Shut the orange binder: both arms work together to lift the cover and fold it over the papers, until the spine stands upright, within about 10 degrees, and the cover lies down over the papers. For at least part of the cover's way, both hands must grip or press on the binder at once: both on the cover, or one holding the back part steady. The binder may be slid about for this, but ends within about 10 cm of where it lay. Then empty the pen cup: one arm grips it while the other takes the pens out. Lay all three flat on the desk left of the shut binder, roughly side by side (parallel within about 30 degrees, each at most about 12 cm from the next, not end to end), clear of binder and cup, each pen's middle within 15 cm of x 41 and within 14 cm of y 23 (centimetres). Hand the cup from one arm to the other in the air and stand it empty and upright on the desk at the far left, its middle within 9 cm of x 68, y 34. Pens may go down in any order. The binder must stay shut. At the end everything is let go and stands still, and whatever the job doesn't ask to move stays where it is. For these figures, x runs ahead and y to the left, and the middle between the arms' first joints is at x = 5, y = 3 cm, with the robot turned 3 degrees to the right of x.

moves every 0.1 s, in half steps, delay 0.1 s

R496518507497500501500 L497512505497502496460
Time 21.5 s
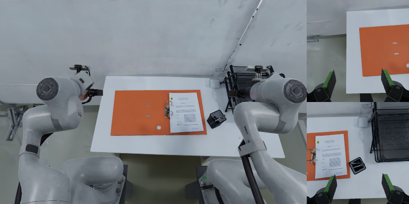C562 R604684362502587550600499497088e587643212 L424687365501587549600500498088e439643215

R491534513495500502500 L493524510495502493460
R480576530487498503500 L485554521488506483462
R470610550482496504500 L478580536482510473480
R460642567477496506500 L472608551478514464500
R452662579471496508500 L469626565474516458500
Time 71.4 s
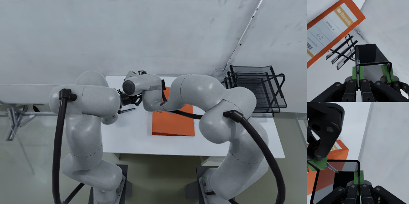C562 R494735415524575561480442579004e561630311 L490747402590515541477437574006e444630323

L500502500500500500494
L500502500500500500494
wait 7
L498500499
L479492492
L462484486
L425468467
L393452451
L366440437502500501494
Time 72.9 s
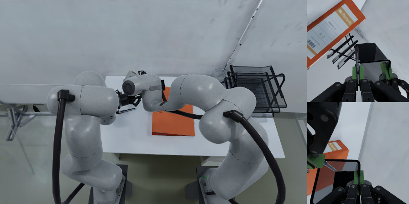C562 R493735415524575562480442579004e561630311 L486747400590515540477437574006e442629322

L357432428504500500494
L381464425521508513494
L409498423537516525494
L439542425554524539494
L456572427565530548494
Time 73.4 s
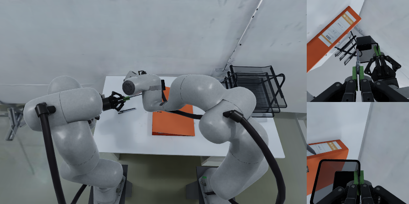C562 R494735415524575562480442579004e561630311 L461742388590520540486428568006e432624313

L457594429569534555494
L455608430570534557494
L452612436564532555494
L454612441560532550494
L466598456541524534494
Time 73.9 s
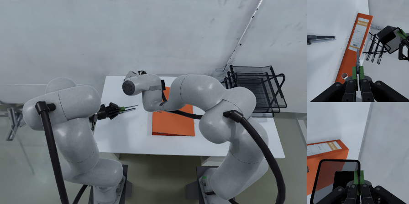C562 R494735415524575562480442579004e561630311 L453757376587534537523408531006e430626316

L479584471523518521494
L488566485511512510494
L492554498506508505494
L496542507502506510494
L498532513496504516494
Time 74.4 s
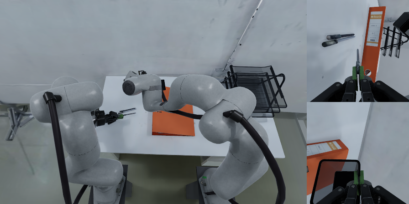C562 R494735415524575562480442579004e561630311 L450769370585540534537408517006e430630323

L500530513492502529524
L506526514487502538524
R495500502498502508497 L512520515484502546524
R489500504498502513497 L521508513483500547511
R483498507497506523497 L517496506486498542500
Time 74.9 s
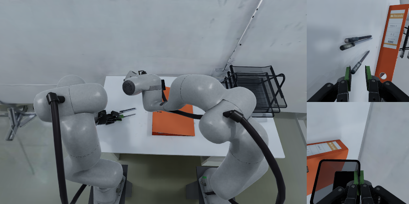C562 R493735416524575562480441579004e561630311 L448777371575560528555420523030e434629321

R479498507495508531497 L509490500488498537500
R477500506495512538497 L492486494495498522500
R476500504494514539497 L477486488499498511500
R475498501494516539497 L470472485
R473500500493516541497 L465458485
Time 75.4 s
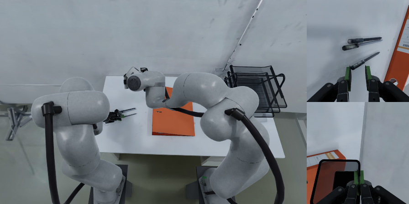C562 R490734419512579561492440579004e563630313 L447778370562575525569434528030e438623312

R472500497493516541497 L476420499497498496500
R472502497493516541497 L489386512495496493500
R475504496493514541497 L519358552482484482500
R475508496491514540497 L538342584473474473500
R478510495490514538497 L554340610463468466500
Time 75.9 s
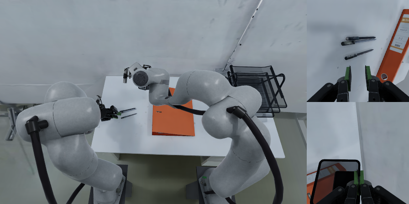C562 R485733422497580559509441580004e565630314 L444766372563574521565434538030e433619302

R479510494491514536497 L560346622456466462500
R485510490491512527497 L561360627449468463500
R490510488493510519497 L561372627446470464500
R494508486494508513497 L567414607455478473500
R496506485495508511497 L572460588462486481500
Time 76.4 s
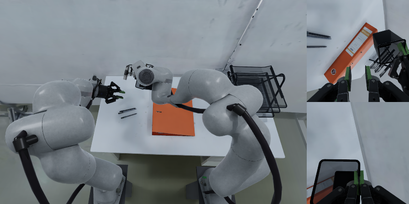C562 R482733423488580558520444581004e566631316 L455736394576562521534435568030e431617294

R496506485494506508497 L569510559476494490500
R498508486494506508497 L566540542485500495500
R499506488495504506497 L546542530490502497500
R500504491497504505497 L529532523494502499500
R501500494 L513518522
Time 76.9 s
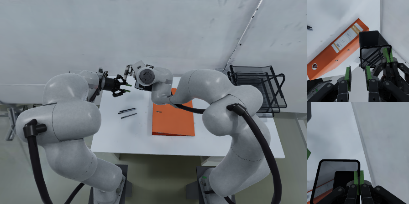C562 R481734422486581557524447582004e566631316 L464734401579559517526442577030e435619300

R502498496 L510508521
R503496499 L510504521
R503494499 L511504519
R503494499 L510506516
R503494499 L510508512
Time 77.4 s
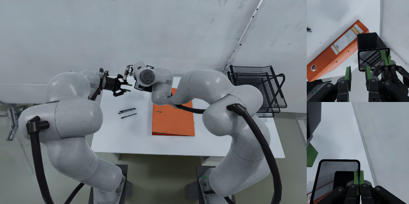C562 R481735421486581556525448582004e566631316 L465735403578560518526443578030e435619302

R503496499 L508508506
R503496499 L504504502
hold
L499496497
L499494497
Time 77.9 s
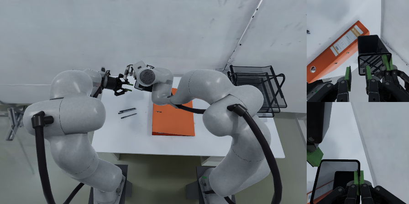C562 R482734421486581557525448581004e566631315 L466737404579560516527443578030e437620305

L497494496
L497494496
L499494497
L499494497
L499494497
L499494497
L499494497
L499494497
L499494497
L497494496
L497494496
L498496495
L500498496
L501502494
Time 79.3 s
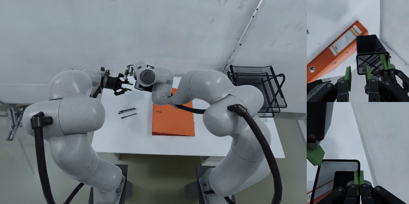C562 R482734421486581557525448581004e566631315 L466735405579559517527443578030e436620304

L501502494
L500502496
hold
hold
hold
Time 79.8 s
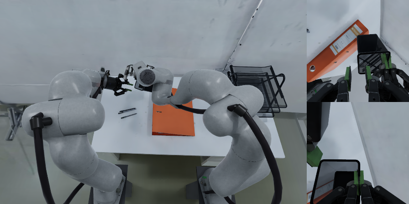C562 R482734421486581557525448581004e566631315 L466736404579559516526443578030e436620304

hold
L508508502
L519514503
L538528505499502502500
L555540510
L561548513498502504500
L556556517499500506500
L546560521498500508500
L536562522499500506500
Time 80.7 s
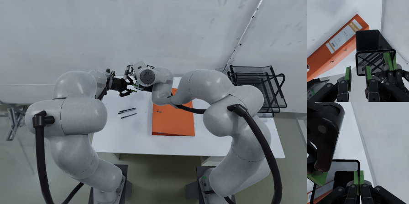C562 R482734421486581557525448581004e566631315 L475738403580558515526444578030e438620305

L525554522499500506500
L518546522502502505500
L511538523504502506500
L507532526504502506500
L505530525504502506500
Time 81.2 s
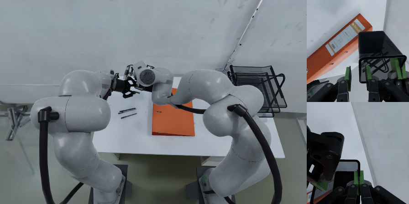C562 R482734421486581557525448581004e566631315 L478741403580558515526445579030e440621307

L505530525504500506500
L505532525504500506500
L504532522504502506500
L506530519502502505470
L504524515500502504470
L502516510499500502472
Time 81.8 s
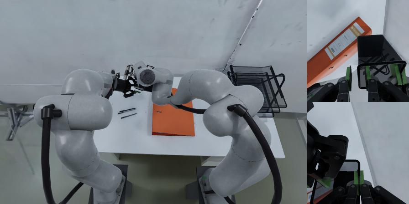C562 R482734421486581557525448581004e566631315 L479744405579560515527444578020e441622309

L498506504500500500489
L496500500
R495498497 L492498498
R495498497 L492498498
R495498497 L492498498
R495498497 L492498498
R495498497 L492498498
R495498497 L492498498
R495498497 L492498498
R495498497 L492498498
R495498497 L492498498
R495500497 L494498499
R495500497 L494498499
R495500497 L495498497
R496500498 L495498497
R496500498 L495498497
R496500498 L495498497
R496500498 L495498497
R496500498 L495498497
R496500498 L495498497
R496500498500498500527 L495498497
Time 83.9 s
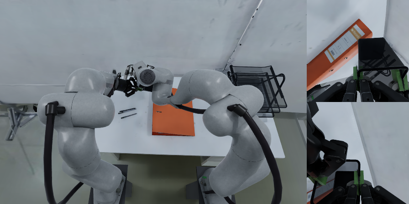C562 R482734421486581557525448581004e566631315 L480745406578560515528444578004e442623311

R496500498500498500527 L495498497
R496500498500498500526 L495498497
R502500501500500500513 L499496497
R508502506 L504492496
R510504507 L506492496
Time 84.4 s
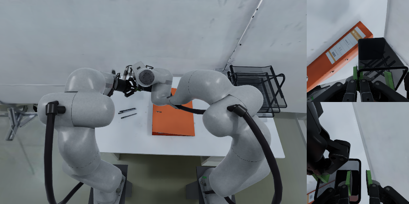C562 R480734420485581557524447582030e566631315 L478746406578561515528445579004e442623312

R510504507 L506492496
R510502507 L506492496
R507502504 L506492496
R504502502 L506492496
L504492496
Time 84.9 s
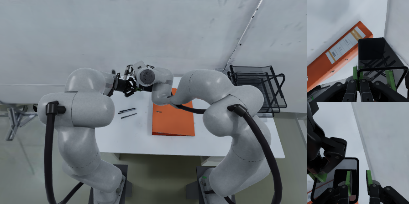C562 R482734421486581557525447581031e566631315 L478746406578561515528445578004e442623312

L504492497
R499500497 L504494497
R503484486 L501494498
R504468475 L501494498
R510446458 L501494498
R515428443 L501494498
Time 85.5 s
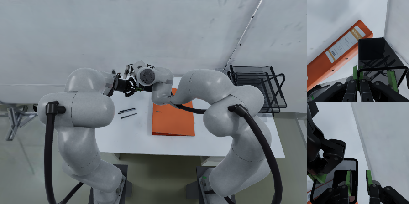C562 R481732421485581557524447581031e566630314 L479746406578560515528444578004e442623312

R531422429 L488498501497500505497
R548424421 L478502504495500511497
R571432417 L436510512486498529497
R588442414 L394518525476498548497
R598448413 L360520537469496561497
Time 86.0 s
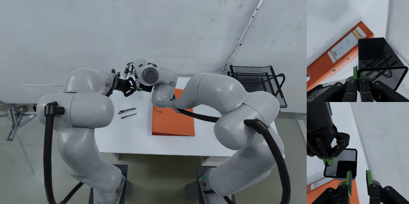C562 R485718412484581557524448582031e571623302 L476746406575565513532448580004e442623311

R600450412 L346518548469496565497
R588456419 L342522551469494567497
R574460428 L342530552469494571497
R551476447 L354548554471496562497
R532488467 L368564554476498553497
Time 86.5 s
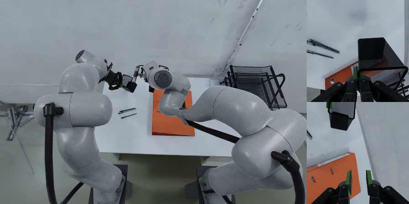C562 R499710400486581556524448582031e579616284 L449745411546589500544478587003e441624312

R518498482 L387580551479500537497
R509502491 L398592547485500526497
R504502496 L410590542489500517497
R504502496 L419584536491502513497
R504500496 L441568528494504508497
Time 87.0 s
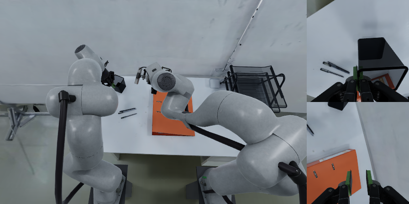C562 R501709397486581557524447581031e580616279 L432755417531595494544491589003e443630323

R504500496 L465556525495504506497
R504498497 L483548521
R504496497 L494544517
R501496498 L495538515
L493534514
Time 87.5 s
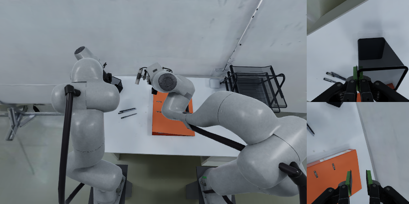C562 R502709397486581557524448582031e581616279 L427761419528596492545494589003e443635329

L490530515
L489526517
L489526517499500502527
L489526517499500502527
L490524515499500502526
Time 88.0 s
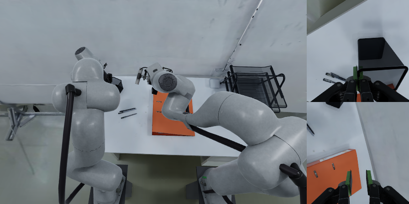C562 R502709397486581557525447581031e581616278 L427763419529595492545494589011e443635330

L492520512499502502512
L496514507
L499504502
hold
L502492496
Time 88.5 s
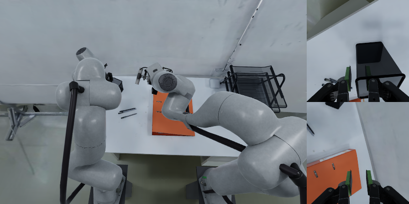C562 R502709397486581557525447581031e581616278 L426766421527596491546495589030e443638333

L503492495
L501492494
L501492494
L498484495
L496474496
L488446496
L482418495
L473390482
L468370466
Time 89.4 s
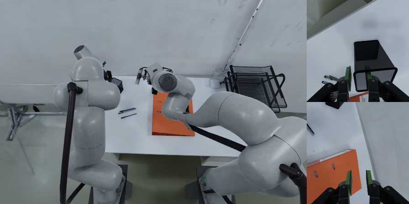C562 R502709397486581557525447581031e581616278 L425761423529595492546493588030e442636331

L469380455
L475396452496498504500
L486436457496496504500
L494472463496496504500
L499496470495498506500
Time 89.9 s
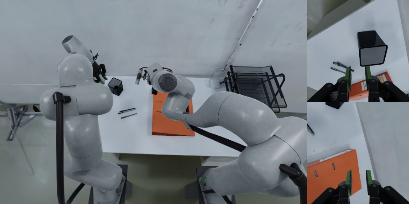C562 R502709397486581557524447581031e581616278 L420741420530595494546491588030e439629322

L498506477494498508500
L496504480494498508500
L497502483495498506500
L500500487497500505500
L500498491
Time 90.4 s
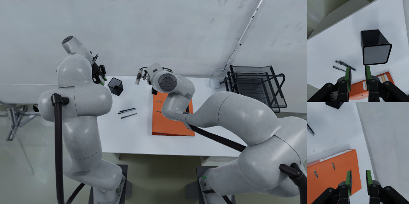C562 R502709397486581557524447581031e581616278 L420742417529595492546494589030e439628320

L501496494
L499494497
L497496501
L496500503
L496502503
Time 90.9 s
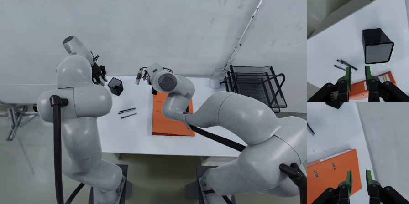C562 R502709396486581557524447582031e581616278 L420741416528596491546495589030e439627319

L499504502
hold
hold
hold
hold
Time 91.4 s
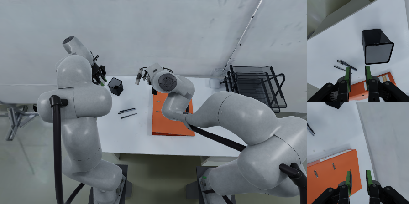C562 R502709396486581557524447582031e581616278 L420741416528596491546495589030e439627319

hold
hold
hold
hold
hold
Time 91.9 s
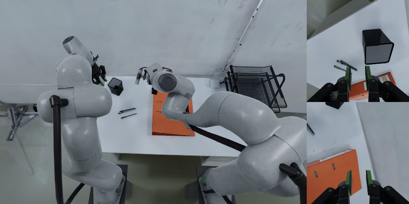C562 R502709397486581557524447581031e581616278 L420741416528596491546495589030e439627319

hold
hold
hold
hold
hold
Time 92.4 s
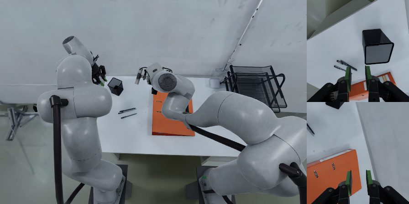C562 R502709397486581557524447581031e581616278 L420741416528596491546495589030e439627319

done
